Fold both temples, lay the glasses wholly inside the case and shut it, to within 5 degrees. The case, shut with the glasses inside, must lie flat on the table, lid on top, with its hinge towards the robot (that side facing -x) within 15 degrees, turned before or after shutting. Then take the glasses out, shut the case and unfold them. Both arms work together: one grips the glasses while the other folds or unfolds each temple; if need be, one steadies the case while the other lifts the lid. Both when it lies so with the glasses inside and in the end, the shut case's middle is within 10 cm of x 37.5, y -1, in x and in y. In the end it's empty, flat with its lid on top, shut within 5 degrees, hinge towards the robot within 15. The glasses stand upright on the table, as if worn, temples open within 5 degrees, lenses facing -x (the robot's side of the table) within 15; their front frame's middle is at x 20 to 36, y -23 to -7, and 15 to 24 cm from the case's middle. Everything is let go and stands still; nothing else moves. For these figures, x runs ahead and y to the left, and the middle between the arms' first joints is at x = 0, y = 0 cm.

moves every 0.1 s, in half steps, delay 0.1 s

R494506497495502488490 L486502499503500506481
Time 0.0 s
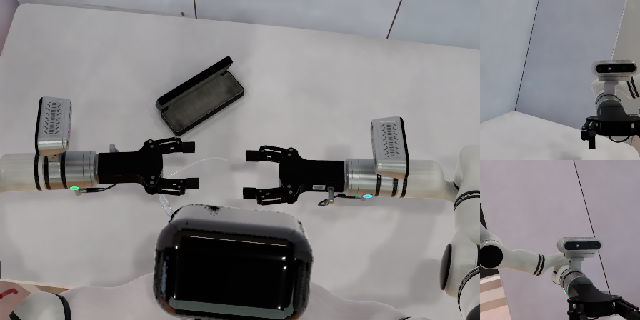C565 R503711338400505506507526596064e571680289 L484714343599512509512475404064e416679292

R485514493490502479490 L474504499505502514481
R474526484483504466475 L451510495506502525460
R468534481475506452480 L439512494509502531462
R466532481479510450483 L431514495511502533465
R466534483479510450492e503506474 L431514495511504533483
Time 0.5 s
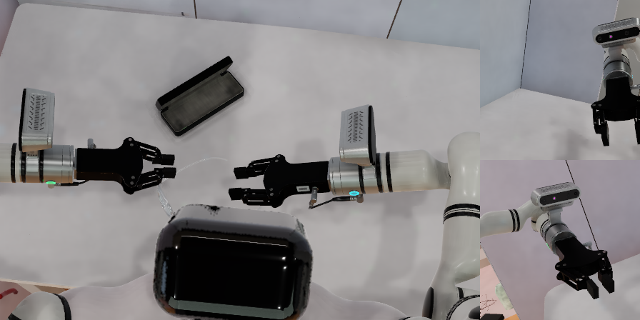C565 R497717334409541506523538590034e566685280 L472715342595531509514486402003e411678288

R466534483479512450500e516498496 L431514495509504533500
R475534486483514447500 L433514492507506533500
R475532486485514449500 L433514492509508533500
R468528483485512449500e472482563 L431512493509508533500
R466526483485514449500e461472578 L431512491507508533500
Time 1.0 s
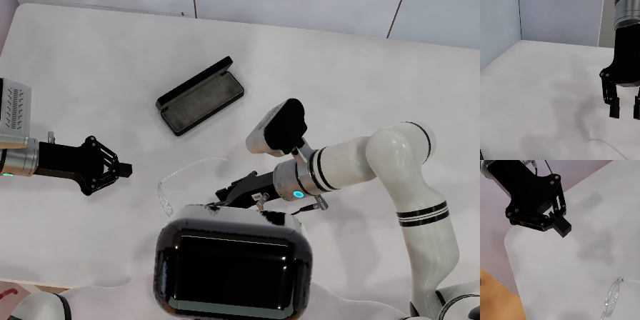C565 R488726329438578504554539575030e560683285 L456718341582557508510499401000e402673285

R471526489489514447500 L431512491507508533500
R468526485491516447500 L433510492507508531500
R464524483493516448500 L431510493505510532500
R473518489496510458500 L445508493505508528500
R477510492497506470500 L459506496504506522500
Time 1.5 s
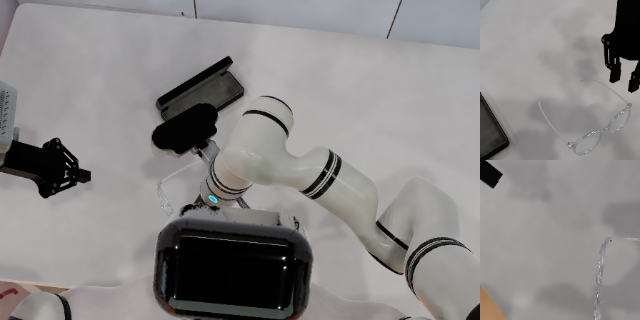C565 R482734326480598502579515560030e547672304 L440720340564577507502507400000e396668285

R485502495499502486500 L480506496501502510500
R492498499 L490504497
L498502498
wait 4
R498522498
R496546498500498500500
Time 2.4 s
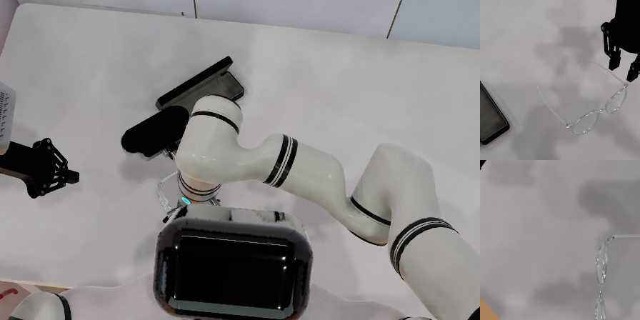C565 R480736325486599501580511559030e541665309 L437721340561579506500508400000e395667285

R494562499
R490568501
R492550501
R492532501
R494514501500500500470
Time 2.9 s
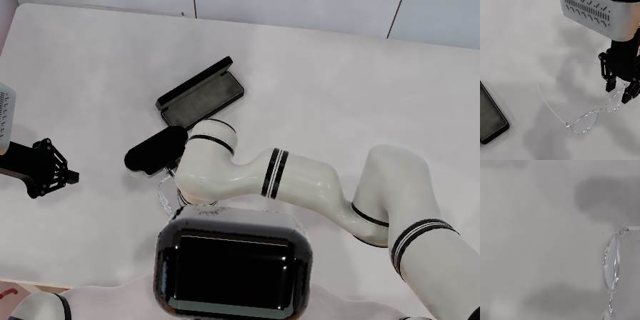C565 R479750325486599501580511560030e541666308 L437721340561579506501508400000e395667285

R498502500500500500470
R498498500500500500483
hold
hold
hold
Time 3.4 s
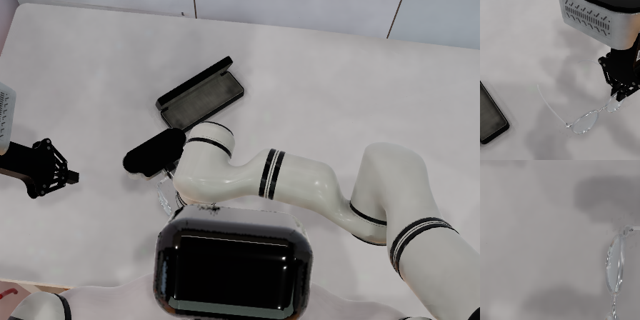C565 R478750325486599501580511560006e542664310 L437721340561579506501508400000e395667285

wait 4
R502478500
R502456500
R515450505504484502496
R529456507506470501496e542462538
R553466511506452501496e564456540
R566468520510434503496
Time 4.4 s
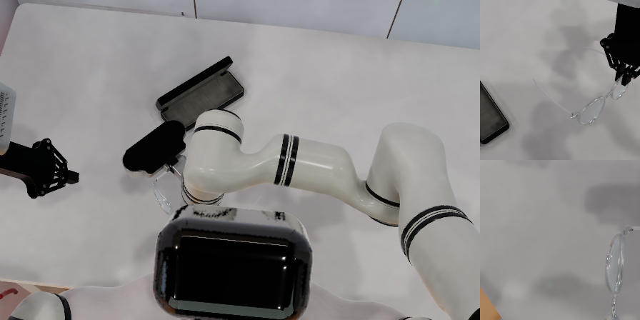C565 R483739325484599500563510577006e549659314 L437721340561579506501508400000e395667284

R574476521510432503496 L521498488498502500500
R574480519510434503496 L542494478
R570482519512434503496 L577492462494504501500
R568484517512432503496 L598490450492504501500
R568488519512432503496 L609490447494506499500
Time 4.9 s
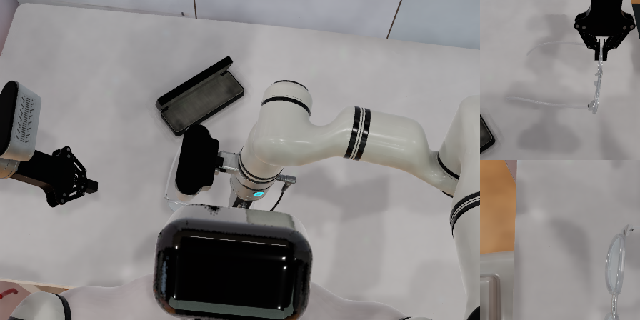C565 R500733329481598499500501600006e567652317 L451719333559581502499503400000e399671283

R568490521513434505496 L607490447494504501500
R566494522513434505496 L608492451494504501500
R565496524513434505496 L608494455494506501500
R563500524513434505496 L611500459494506499500
R563502526513436505496e542496480 L613504461496506498500e551520525
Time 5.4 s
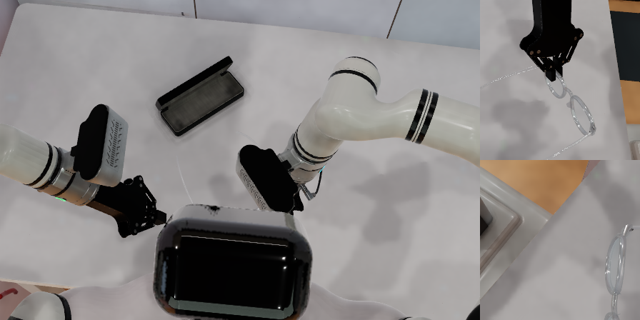C565 R516732334478597497438488578006e582647315 L478718319558581494497495400000e411678285

R559504526515436505496e536500480 L613508467494506501500e553516529
R561508526515434505496 L614512473494506501500
R559510528515436505496 L616518477496506498500
R557512533515436507496 L618522476496506498500
R543510524513450505496 L618522476494504499500e556498539
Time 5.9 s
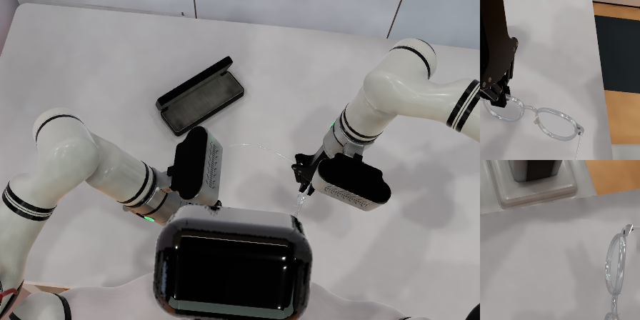C565 R530734341475597495405476522006e589646311 L505724312556582487493488401000e426682291

R532508519508466503496 L620522476494504499500e553490545
R515504509504482504496 L593518485496504500500
R508500503 L571510487
L539504492
L518498496e500492516
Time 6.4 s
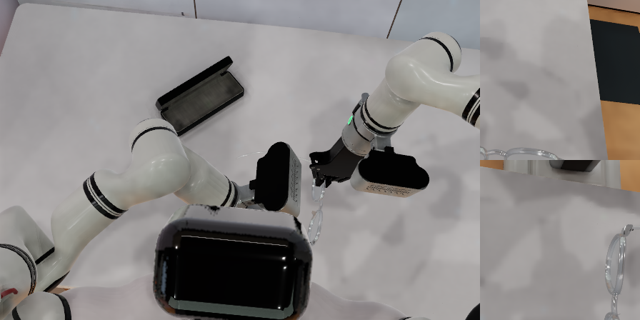C565 R534735344474596495404474506006e591646310 L526729307555581482491484402000e437682297

L504498502e492492517
hold
hold
L504496500
L504496500
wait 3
L488522501
L474544503498502500500
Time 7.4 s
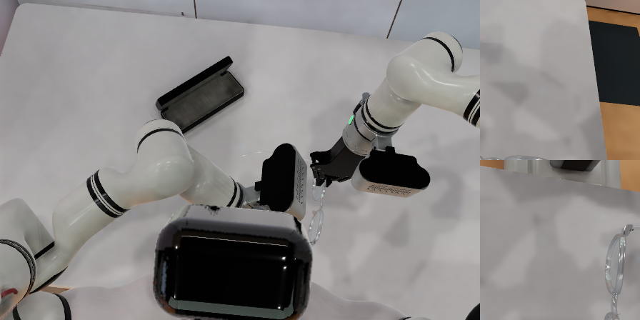C565 R535735344474596495404474506006e592646310 L526729307556581483490485402000e435680299

L466540521500500502500e457488510
L472520541504500500500e457478528
L480506560510502499500
L486500568512502499500
L509498567512502497500
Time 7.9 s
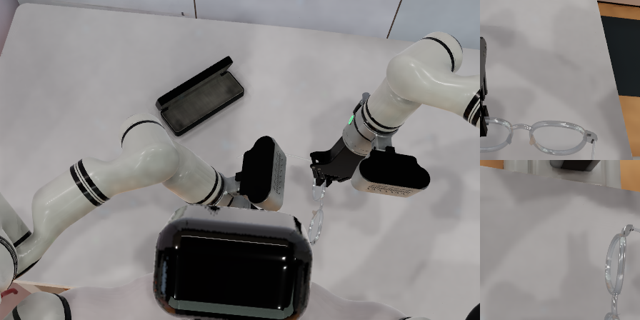C565 R535735344474596495404474506006e592646310 L520735318556582485489490401000e430677303

L522504564510502499500e512470545
L535504547508504499500e518472544
L538506537508504499500
L532506519
L529502507
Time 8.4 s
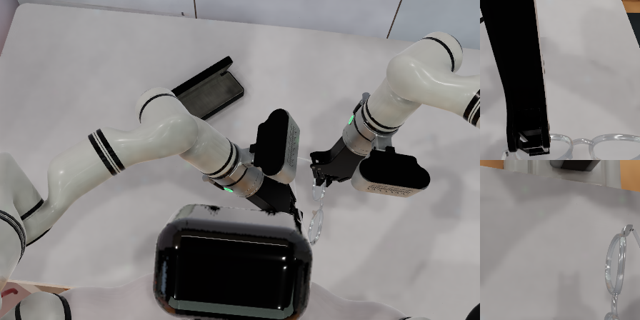C565 R535735344474596495404474506006e592646310 L527737329556582489487496401000e433672311

L502484504e488482517
L480464500e466478519
L478462546510502499500
L490472585516504498500
L504474608518504498500
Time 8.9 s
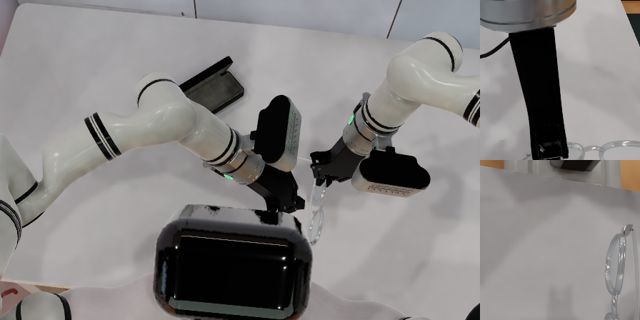C565 R535735344474596495404474506006e592646310 L525730338557582493485502401000e434667316

L510474607518504498500
L524490600518504496500
L535510591516504496500
L523532548508502497500
L508542515
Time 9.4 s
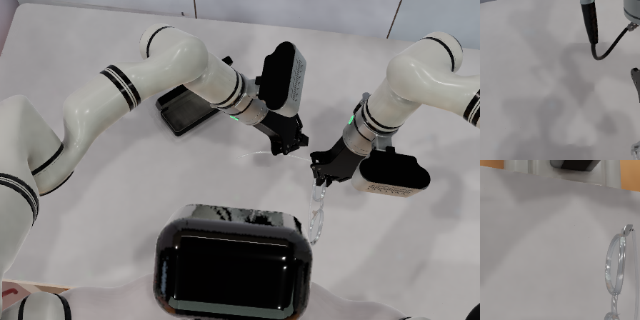C565 R535735344474596495404474506006e592646310 L530731362559581503482516403000e440661321

L482532478494500501500
L469510455492498501500
L466506439490498503500
L470510435488496505500
L494510434488498503500e473510489
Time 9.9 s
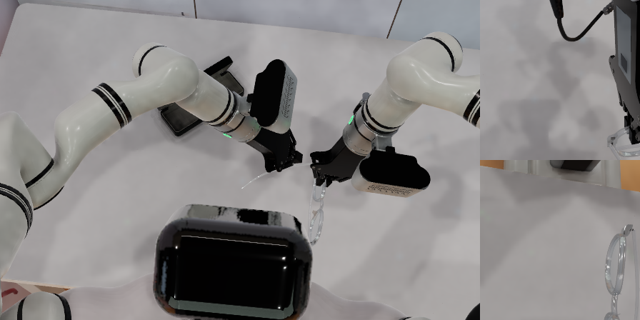C565 R535735344474596495404474506006e592646310 L525734350558581498484509402000e437665319

L508514437490498503500e487506493
L520510456494498501500
L523510470496500500500
L522508482
L521506488
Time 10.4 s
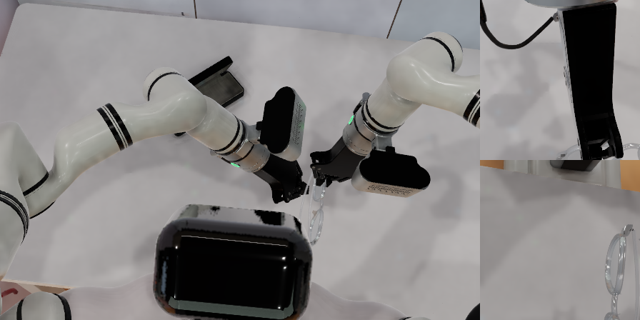C565 R535735344474596495404474506006e592646310 L529736340557582494485503401000e436667317

L512504495
L504502498
hold
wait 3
L490488501
L478474502
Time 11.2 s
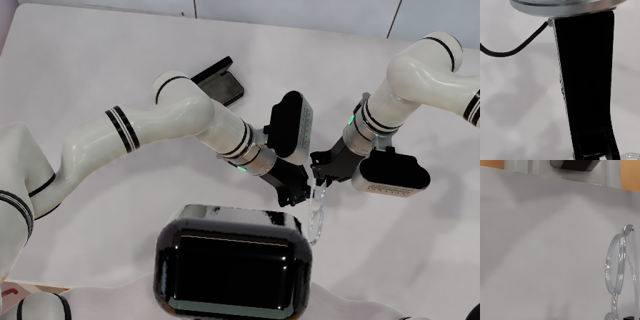C565 R535735344474596495404474506006e592646310 L530736339557582494485503401000e436666317

L457456508
L441446514500500502500
L424464527509506513514
L423480536518512520513
L422498548527520530527
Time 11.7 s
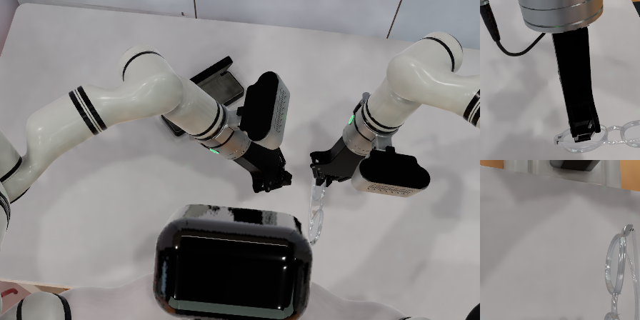C565 R535735344474596495404474506006e592646310 L517726343552585496480508402012e429660320

L419512556532524537518
L419516558532526539511
L421518558530528539500
L419522558526528542500
L421522560524530542500
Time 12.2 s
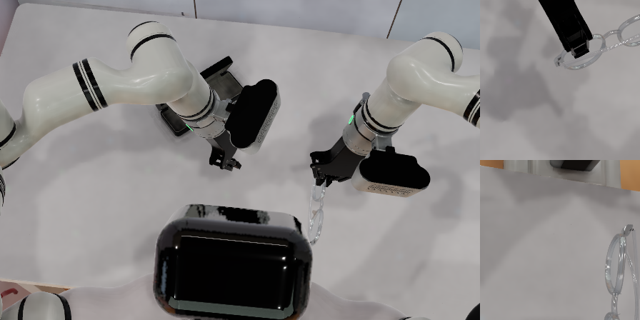C565 R535735344474596495404474506006e592646310 L497731357521597512451521415030e431651326

L421522558522530544500
L421524558520528544500
L425528554514530545500
L425530554512530545500
L444524542509522535500
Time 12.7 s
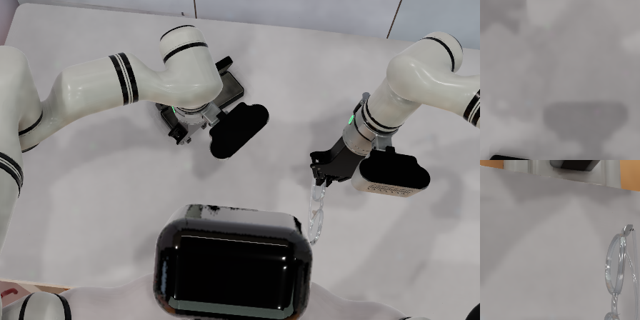C565 R535735344474596495404474506006e592646310 L477738372487596526423507436030e439646329

L461518530507516527500
L481510516503508514500
L494502505
L498500502
hold
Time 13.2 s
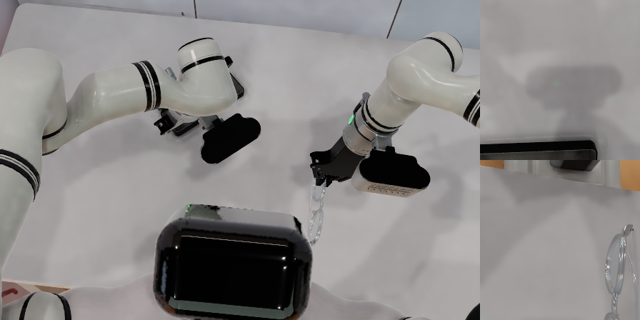C565 R535735344474596495404474506006e592646310 L472740376478593530419500442030e445647328

hold
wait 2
L493520511
L486542519
L482562522
L482574520
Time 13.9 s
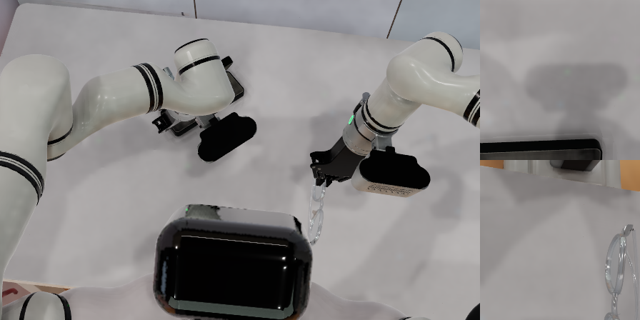C565 R535735344474596495404474506006e592646310 L469747380478593530419500442030e447650327

L489558513
L496540504
L500520502500498500470
L506506497500498498470
L506500497500500498483
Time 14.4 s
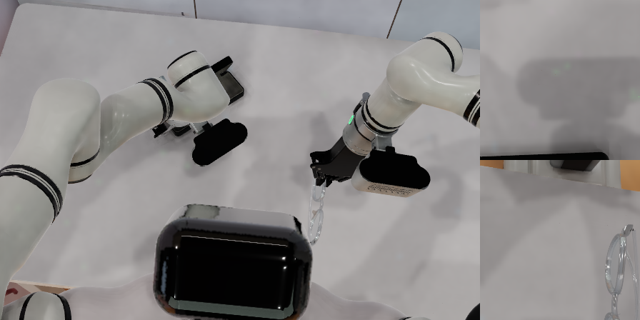C565 R535735344474596495404474506006e592646310 L468756382478593530419500441003e453655324

hold
L496502498
L496502498
L496500500
L496500500
L496500498
hold
L496500500
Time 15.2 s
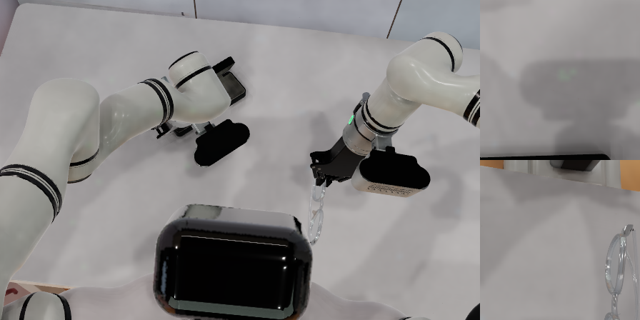C565 R535735344474596495404474506006e592646310 L468756382479593530419500441002e452655324

L494500501
L496500500
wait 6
L498496498
L498490498
L502492480500496500499
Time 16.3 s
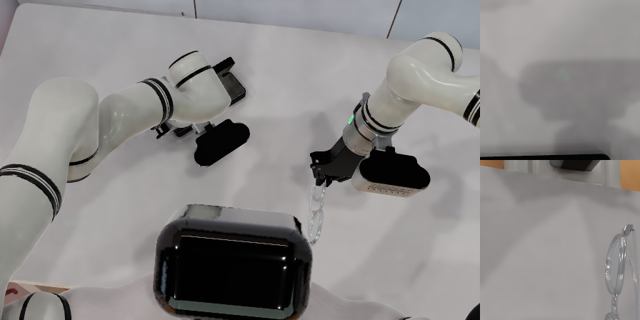C565 R535735344474596495404474506006e592646310 L468755381478593530419500441002e451655324

L504494459500492500499
L508498435500492502499
L505498425500490502499
L508500419500490502499
L508500421500488502499
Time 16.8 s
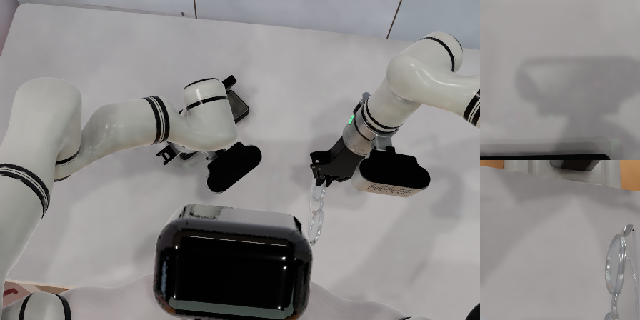C565 R535735344474596495404474506006e592646310 L471754365476593528426501433002e447656324

L512502418500488502499
L516502416500490500499
L516502414500490500499
L514502414498490500499
L514502418498490502499
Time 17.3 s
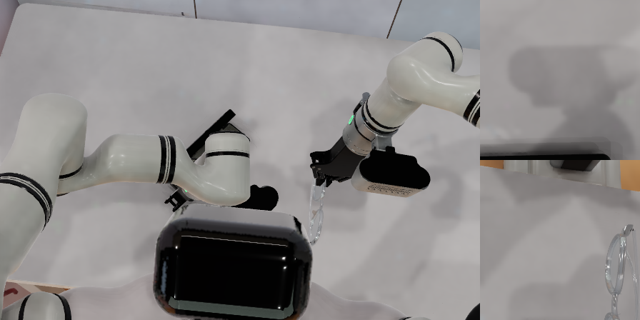C565 R535735344474596495404474506006e592646310 L475754343472593525434500425002e448660321

L515502422500490502499e525508490
L512502443500494500499e520502494
L511502465
L503506488
L502508496
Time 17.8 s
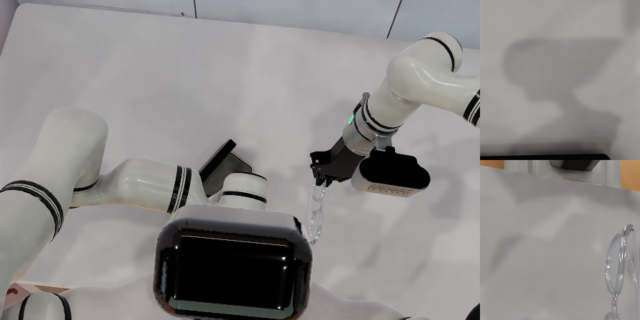C565 R535735344474596495404474506006e592646310 L477755330470593523438500421002e452662319

L500506500500498500520
L502502500500500500520e505492506
L504500498500500498515e503490506
hold
hold
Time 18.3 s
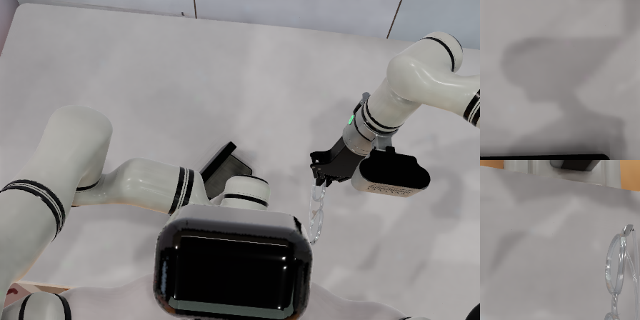C565 R535735344474596495404474506006e592646310 L477756331470593523439500421021e452661320

hold
hold
L504488498
L506474497
L506454497500502498500
L506440495
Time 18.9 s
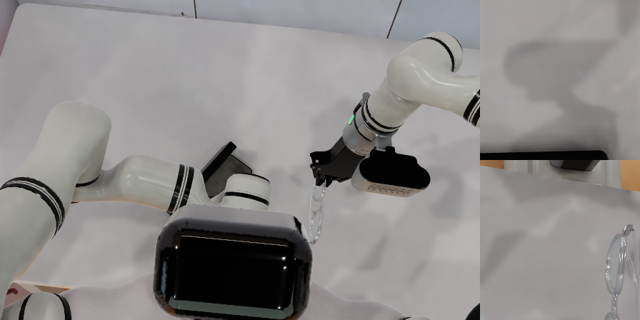C565 R535735344474596495404474506006e592646310 L479751329472593523438500422021e450659322

L504436500499510488506e469460531
L504436502496518478506e437456534
R484504504503506506496 L495436515493524471513
R468508505505514512496 L498440518493528465510
R444512507510524523496 L498444540492528463512
